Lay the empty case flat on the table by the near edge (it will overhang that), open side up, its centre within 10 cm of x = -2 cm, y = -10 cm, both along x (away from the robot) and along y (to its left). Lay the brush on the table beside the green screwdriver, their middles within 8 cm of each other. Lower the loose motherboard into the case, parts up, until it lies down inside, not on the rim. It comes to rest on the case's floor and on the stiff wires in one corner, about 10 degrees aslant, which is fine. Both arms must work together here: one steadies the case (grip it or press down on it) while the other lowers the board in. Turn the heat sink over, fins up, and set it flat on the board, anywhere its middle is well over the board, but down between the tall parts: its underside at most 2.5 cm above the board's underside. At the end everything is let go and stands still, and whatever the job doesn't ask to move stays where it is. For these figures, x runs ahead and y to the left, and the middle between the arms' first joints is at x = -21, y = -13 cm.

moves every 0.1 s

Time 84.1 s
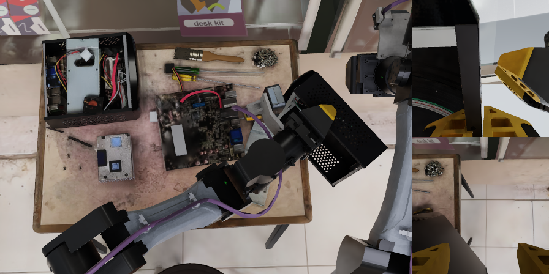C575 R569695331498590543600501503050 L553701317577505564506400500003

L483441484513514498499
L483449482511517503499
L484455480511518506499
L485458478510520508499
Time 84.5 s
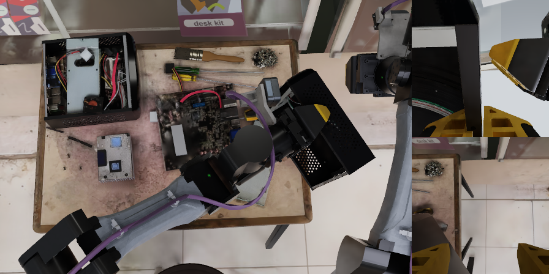C575 R569695331498590543600501503050 L549699315583514553517402498003

L487458477510520508499
L488454477511521508499
L489448477511522507499
L488443477512523506499
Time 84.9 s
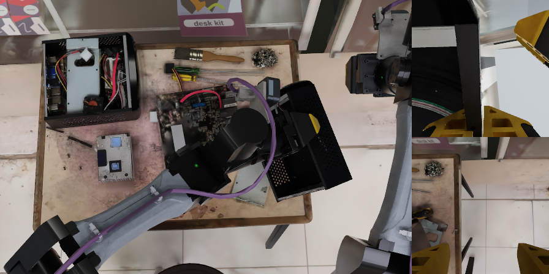C575 R569695331498590543600501503050 L546702311587533537536407497003

L486446476512523506499
L484453475511523508499
L482463474509524510499
L481471473507524512499
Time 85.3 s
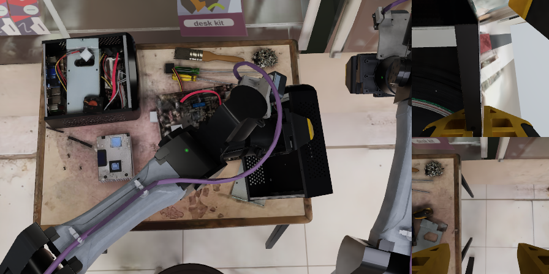C575 R569695331498590543600501503050 L542699307586546520549414488003

L480477472506524512499
L481483472505524513499
L480492472503524515499
L480501472501524517499
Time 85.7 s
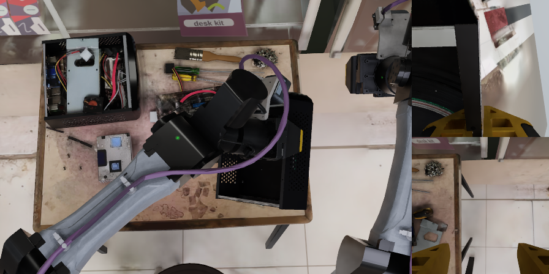C575 R569695331498590543600501503050 L537695301580559506559423476003

L478510472500524518499
L475516471498523520499
L472517468498523520499
L471516466498523520499
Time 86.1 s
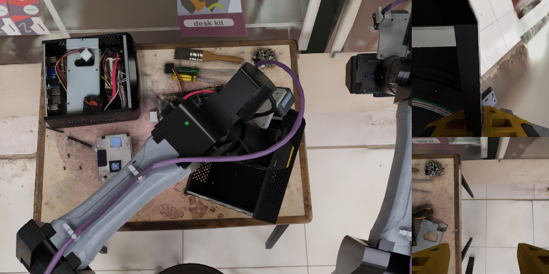C575 R569695331498590543600501503050 L531700295566575491568436464003

L468517464500523520499
L466519464501522521499
L465523461503522521499
L464526460504522521499
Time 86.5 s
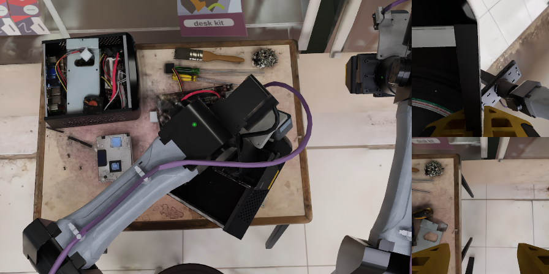C575 R569695331498590543600501503050 L524705287549585483569450448003

L469522468503517516499
R487508499497499500500 L467524469503515515499
R474516497494498499500 L464521469505513513499
R464522496492498499500 L462518467508514512499
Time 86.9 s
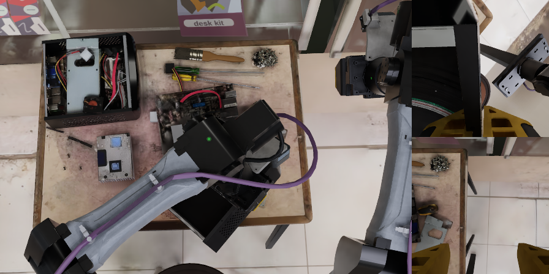C575 R563699331495592539600502507050 L518715279533592479566461436003

R476515496495500498500 L469506473507511508499
R481513497495503498500 L473504477509511506499
R481514497495503497500 L472509478510511506499
R474518496493503497500 L466518473511512509499
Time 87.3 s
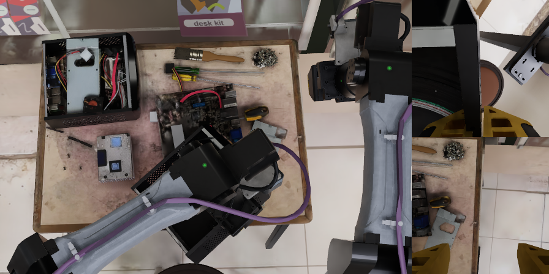C575 R553704330494594533599503511050 L513719272527595482560469426003

R479516497494502497500 L470512478508509508499
R480518497494503497500 L472511480508509508499
R480522497492503496500 L472513481510510507499
R474528496490503496500 L467519477512512509499
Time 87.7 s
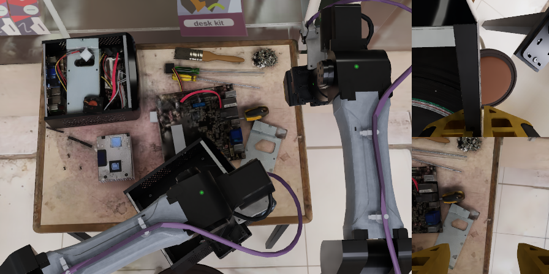C575 R543708329494596527599503513050 L507725265520597485553477418003

R480522497492502497500 L470513481509509508499
R481524495492503497500 L470514483509509509499
R481524494492503496500 L470517486511509509499
R475528494491503496500 L466523481513512511499
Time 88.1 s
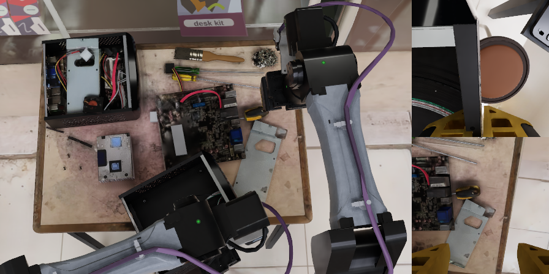C575 R534715327493598520599504515050 L503731257513599490544485411003

R480524496493502496500 L469517485510509510499
R483526494494503496500 L473522491509508509499
R485527492495504496500 L477528497509507509499
R482530491495504496500 L476535496509509510499
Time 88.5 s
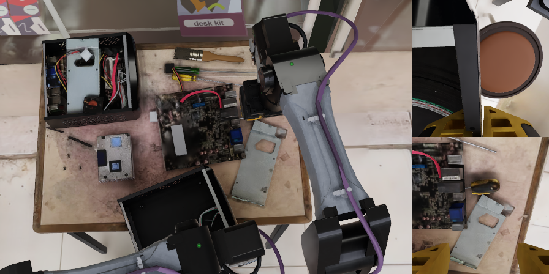C575 R525722325494599514599504516050 L499739252507600493535491407003

R484524494497503497500 L478528496508507510499
R489522496498503497500 L481517501507504508499
R494521496499504497500 L484509506506502507499
R495520495499504496500 L483507508506500507499
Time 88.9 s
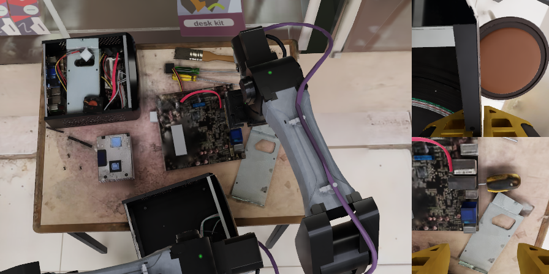C575 R520729322494599511599504516050 L499743250507600495530493405003

R495517495500503496500 L480507506505500509499
R496512497501503497500 L478507506505500510499
R499510498501503497500 L477508505505500510499
R501507499501503497500 L477507505505499510499
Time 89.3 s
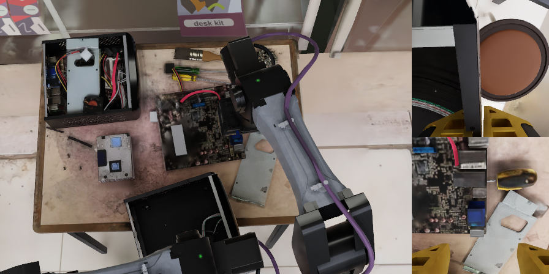C575 R517734320494599510599504516050 L499743250508600495529493405003

R501506498502503497500 L477507505504499510499
R501506498501503497500 L477507505504499510499
R501506496501503497500 L477507505504499510499
R502501499502503497500 L477507505504499510499
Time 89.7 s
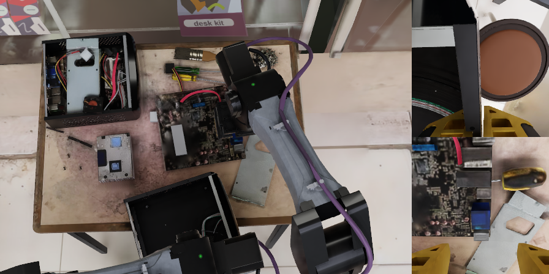C575 R515736320494599510599504516050 L499743250508600495529493405003

R504500499501503497500 L477507505504499510499
R505497500501503497500 L477507505504499510499
R506497500501502497500 L479506504504499509499
R506497500501502497500 L484504503503500507499
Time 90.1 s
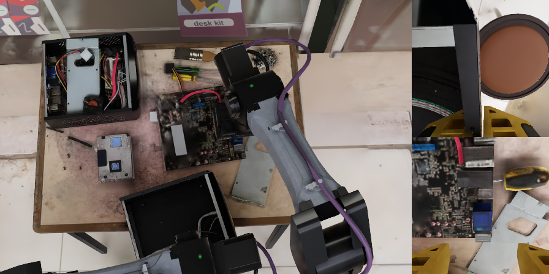C575 R515737320494599510599504515050 L497744251504600498529497404003

R506497500501502497500 L487502501502500506499
R506497499501502497500 L490501500501500505499
R506497499501502496500 L490500500500500504499
R506497499501502496500 L490500499500500504499
R506497499501502496500 L490500499500500504499
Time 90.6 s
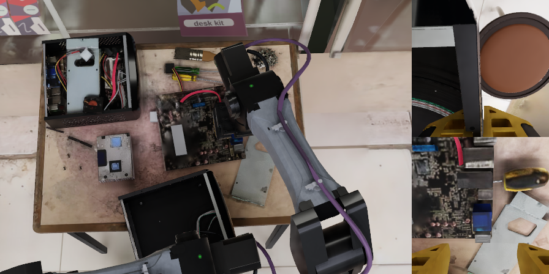C575 R515737320495599511599504515050 L496744252504600499529498404003

R506497499501502497500 L490500499500500504499
R506497499501502497500 L490500499500500504499
R505497499501502497500 L490500499500499504499
R505497498 L491500499500499504499
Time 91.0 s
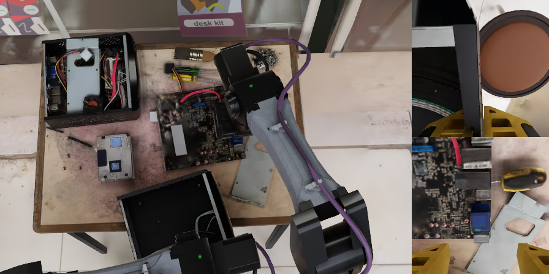C575 R515737320496599511599503515050 L496745252502600499529498404003

R504497498 L493500499500500503499
R504497498 L495500500
R504497498 L496500500
R504497498 L496500500
R504497499 L496500500
R504497499 L495500500
R504497499 L496500500
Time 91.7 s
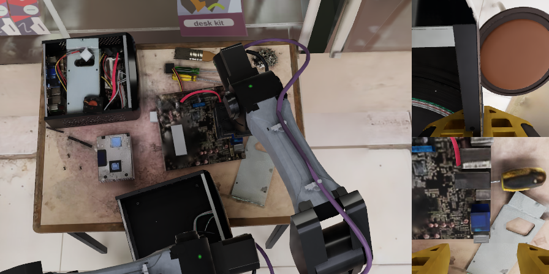C575 R515737320496599511599502514050 L495745252501600499529499404003

R504497498 L496500500
R504497498 L498499500
R504497498 L498499500
R503497498 L498499500
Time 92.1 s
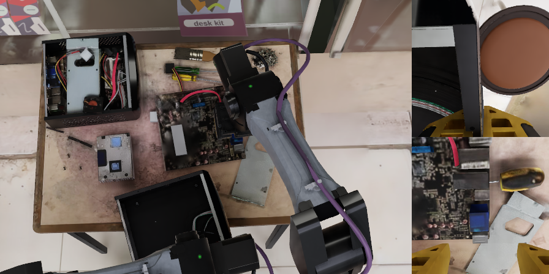C575 R515737320497599511599502514050 L495745252501600499529499404003

R503497498 L498499500
R502512500500499499500 L498499500
R500525501500498499500 L498499500
R499530502500497499500
R498530504
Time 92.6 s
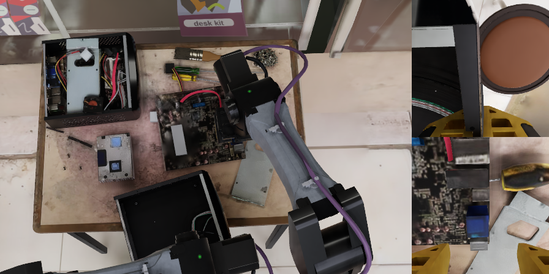C575 R516742319497599511599502514050 L494745252500600499529499404003

R498529506
R499529504
R500526503
R500522503
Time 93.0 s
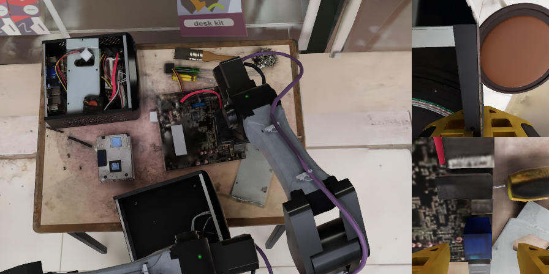C575 R515749320496599512599502514050 L494745252500600499529499404003

R500516503
R500515502499497499500
R501516500499497499500
R501518499498497498500
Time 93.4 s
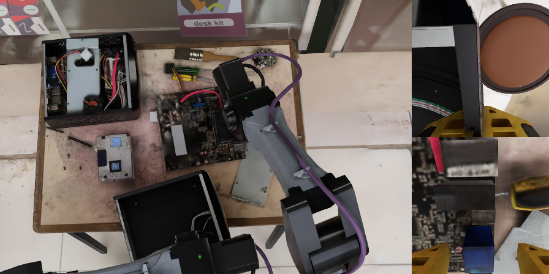C575 R515751321496599513599502515050 L494745252500600499529499404003

R502518498498498498500
R501516499498498498500
R501514498498498498500
R501512499498498498500
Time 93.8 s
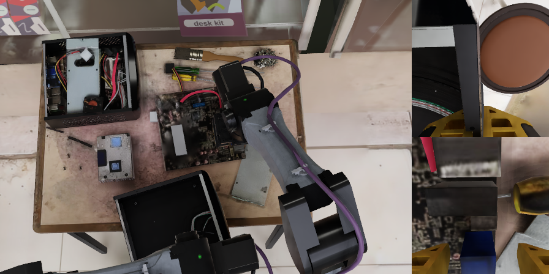C575 R515754321496599513599502515050 L494745252500600499529499404003

R502511498498498498460
R502510498498498498460
R503510497497498498469
R503510497497498498484
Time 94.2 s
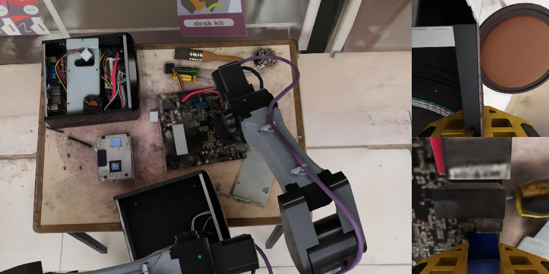C575 R515754321496599514599502515017 L494745252500600499529499404003

R503510497497498498484
R503510497497498498484
R503509497497498498490
R503509497497498498490
R503509497497498498490
R503509497497498498490
R503509497497498498490
R503509497497499498490
R503509497497499498490
R503509497497499498490
R502500498498499499490
R501491500499499499490
R500477500
R500461502
R499455503501499501490
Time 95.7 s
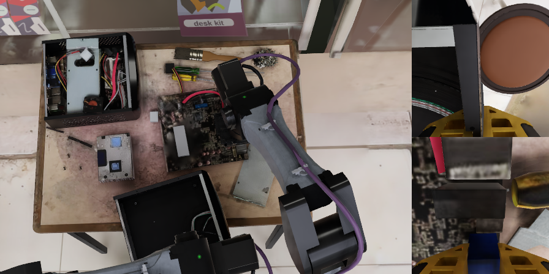C575 R515751321497599511599501516017 L494745252500600499529499404003

R498447504 L502502507500497500499
R499442502502499502490 L504505513500496500499
R500437499 L505507517500495500499
R500432499503499502490 L507509519500494500499
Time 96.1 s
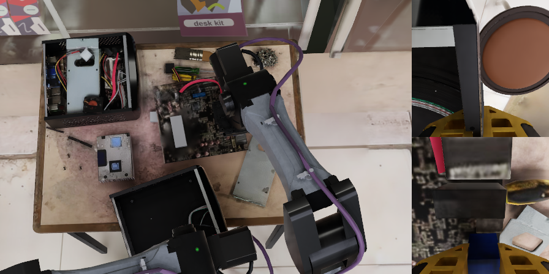C575 R514740323497599511599501516017 L493745255500600499534499406003

R501431496503500502490 L510512519500495500499
R502432494502500502490 L513513519500496500499
R502446493 L515515518
R503462492 L517516517501499497499
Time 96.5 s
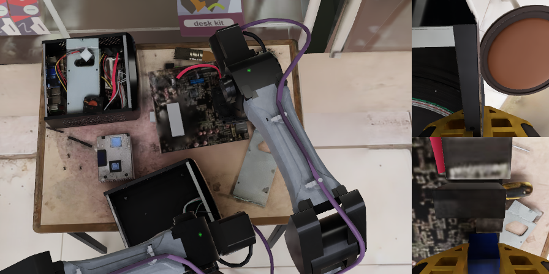C575 R514727324497599513599501516017 L492748259497600498540499408003

R503476490 L517516513501500496499
R503478492 L516518511501501497499
R501478496503500502490 L513520508
R500477498504500503490 L509522506
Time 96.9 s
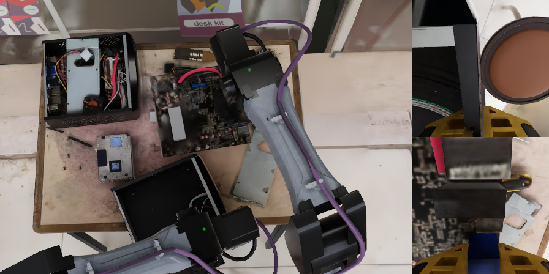C575 R514727322498599510599501516017 L495751261499600499540499408003

R500477498504500503490 L507519505
R500477498504500503490 L504515504
R500477499504500503490 L504513503500501500539
R500477499504500503490 L504512503500501500539
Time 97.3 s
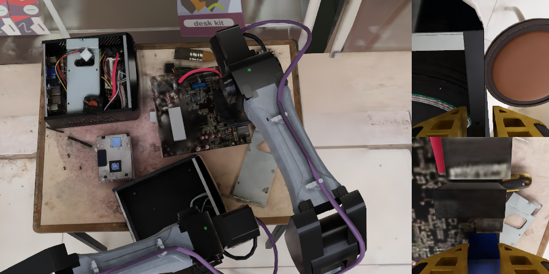C575 R514727322498600510599501516017 L496752263499600502540502408028

R500477499504500503490 L504512500498501500524
R500477499505500503490 L504512496496501500500
R500477499505500503490 L504512495495501499500
R500478499505500503490 L504512494495501499500
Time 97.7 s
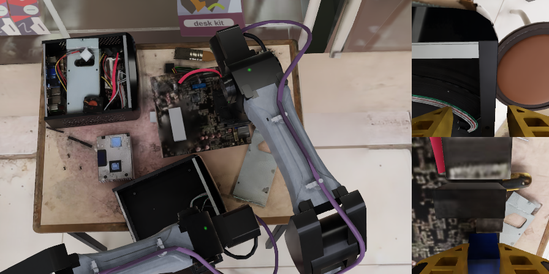C575 R514727322498600509599500516017 L496752264499600504540504408040

R500478500505500503490 L504498493494501499500
R499478499505500503490 L503483493494501499500
R499478499505500503490 L503476493494501499500
R500478500505500503490 L498470493491504495500
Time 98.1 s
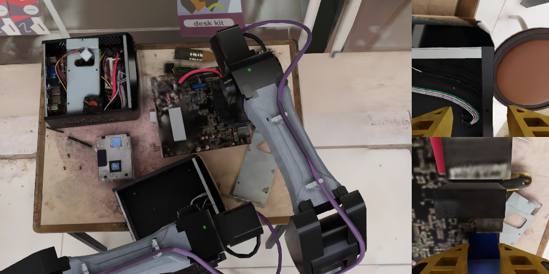C575 R514727322498600509599500516017 L498745265503600506539504408040

R499478499505500503490 L489472492487508493500
R500478499505500503490 L482480492483511489493
R500478500505500503490 L483486491481514485493
R500478500505500503490 L483493489482516481492
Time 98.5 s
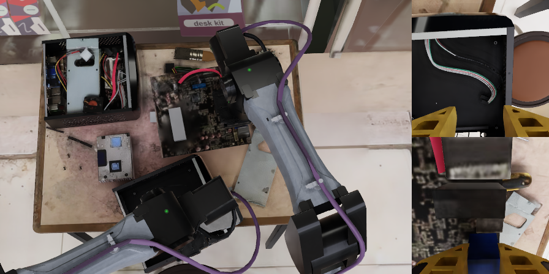C575 R514727322498600509599500516017 L492735270515599503536498407033

R500478499505500503490 L481499486482517479495
R500478499505500503490 L481501487485517476493
R500478499505500503490 L484499490489516473500
R499478500505500503490 L487498492494514471494
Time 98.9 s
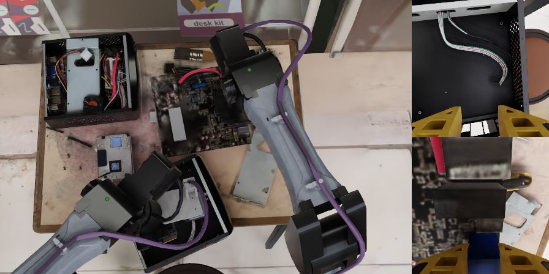C575 R514727322498600510599501516017 L480733273532595498529488405025

R500478500505500503490 L490497495497512469500
R499480500504500503490 L492497498501511469494
R499483500504500502490 L494497500504510469500
R500485500503500502490 L496497502508509469494
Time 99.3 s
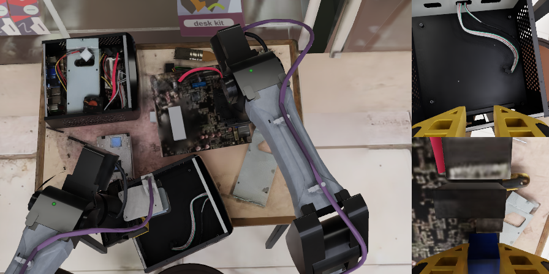C575 R515725322497599511599501516017 L469733276549587504528488405017

R500485500503500502490 L498496505512508469500
R499485500503500502490 L499496508514507468494
R499485501504500502490 L501496510516506469495
R499486501504500502490 L507494508513507473500
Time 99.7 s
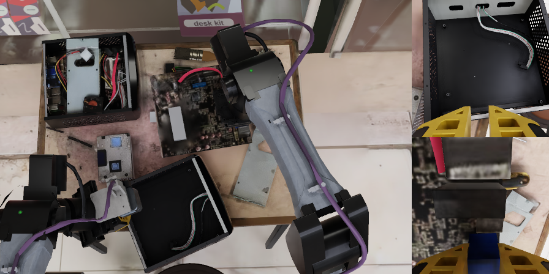C575 R515725322498599510599501516017 L461735279563576516530495405010

R499486501504500502490 L510494507513508474500
R499486501504500502490 L511494508512507474500
R499486501504500502490 L509498508510505473500
R499486501504500502490 L510497506509504476500
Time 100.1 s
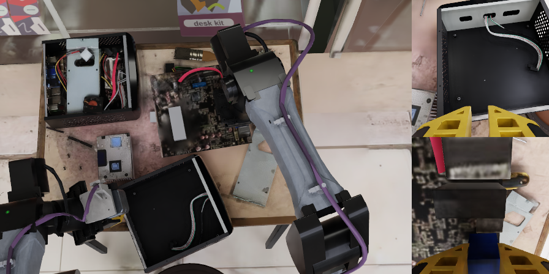C575 R515724322497599511599501516017 L459736281571567521528500404009

R499487501503500502490 L512496506508504476491
R499490501502500502490 L512495505508503476491
R499495501 L511496506506502474500
L510497505506501474500
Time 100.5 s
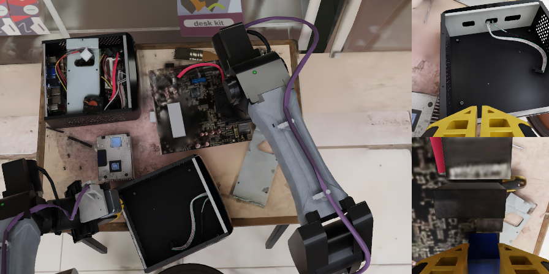C575 R514721322496599514599501516017 L459738282578559522527501404000

L510495506506501475500
L511492505506501479500
L512490504505500482500
L511489503504499484500
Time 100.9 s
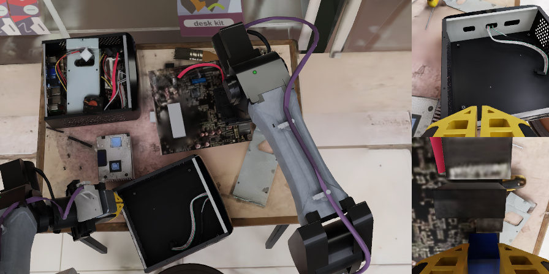C575 R514721322496599514599501516017 L458739283582553522525502403000

L511490502503499484500
L511490501502499484500
R499502500 L511490501501498484500
R499502500 L510491501501498484500
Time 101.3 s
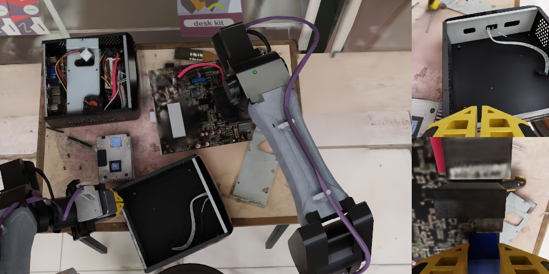C575 R514721322496599514599501516017 L459738283582552522524504403000

L510491501500498484500
L510491501500498484500
R499502500 L511491501500498484500
L511491501499498484500
